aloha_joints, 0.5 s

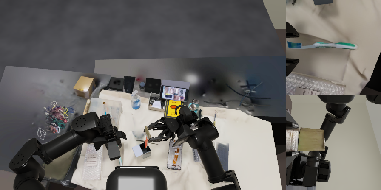R joints -8 -27 13 -110 -44 23 85, 325 -56 287, -35 92 20, 93 36 -5, 39. L joints -50 45 -69 -112 -16 -14 -96, 330 110 89, -19 -5 -98, -24 97 0, 38. Camera 48 -14 1179, 46 -2 -89, -4 -100 1
[-0.876, 0.784, -1.212, -1.952, -0.278, -0.240, -1.668, 0.37, -0.137, -0.471, 0.220, -1.924, -0.773, 0.397, 1.477, 0.37]

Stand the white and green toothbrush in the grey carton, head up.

[-0.856, 0.767, -1.234, -1.899, -0.319, -0.263, -1.628, 0.36, -0.152, -0.450, 0.253, -1.872, -0.742, 0.369, 1.496, 0.00]
